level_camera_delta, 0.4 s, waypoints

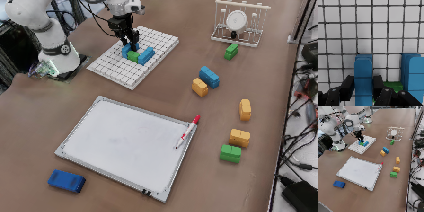R -215 679 933, 0 100 -1, 82 0 -58, 30. Camera 740, -8 77 63, 99 11 0

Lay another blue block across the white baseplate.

R502503498500500500470
